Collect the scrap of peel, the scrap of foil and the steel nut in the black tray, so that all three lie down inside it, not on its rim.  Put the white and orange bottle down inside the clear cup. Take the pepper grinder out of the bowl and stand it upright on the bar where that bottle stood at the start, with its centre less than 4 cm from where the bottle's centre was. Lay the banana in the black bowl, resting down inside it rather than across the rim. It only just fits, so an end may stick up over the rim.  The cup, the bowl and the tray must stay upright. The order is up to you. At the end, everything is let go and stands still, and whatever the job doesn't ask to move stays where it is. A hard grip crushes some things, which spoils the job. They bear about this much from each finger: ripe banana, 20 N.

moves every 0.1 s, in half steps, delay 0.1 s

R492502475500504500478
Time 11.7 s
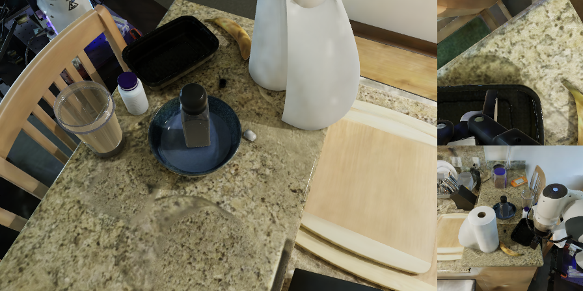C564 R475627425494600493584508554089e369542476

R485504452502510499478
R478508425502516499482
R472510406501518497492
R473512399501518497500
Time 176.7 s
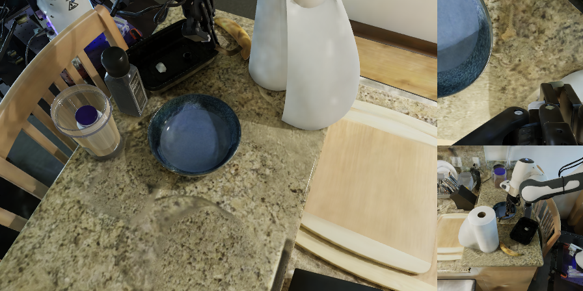C564 R493627364526596494522501598011e395541453

R414532564
R415544566
R419554566
R438548549e484508572
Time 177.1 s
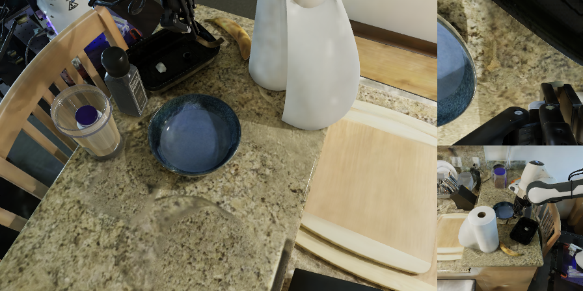C564 R483630372526596495524499597011e394542467

R448550541e484508554
R457550533
R464552528
R471548523
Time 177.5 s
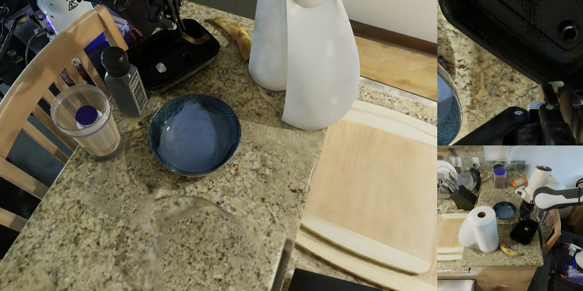C564 R476634378524597494524499597011e392543476

R475544519
R481540517
R484538513
R486536512
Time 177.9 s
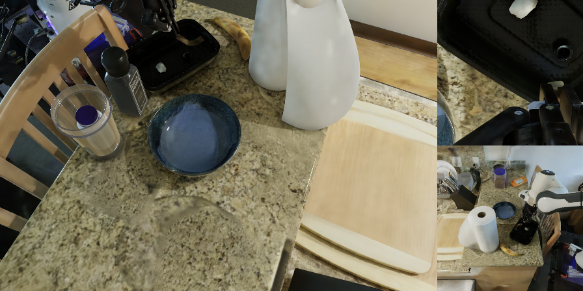C564 R473638380524597494525499597011e391543479

R488534512
R488534512
R488534512
R490528508
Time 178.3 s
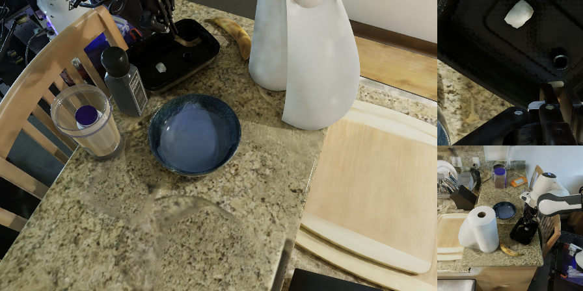C564 R472641382524597494525500597011e391543480

R492524506
R494520502
R496520502
R496520502
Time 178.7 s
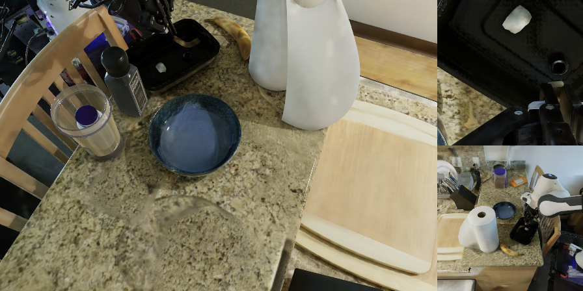C564 R471642383524597494525500597011e391544481

R496520502
R496518502
R499512503
R503508501
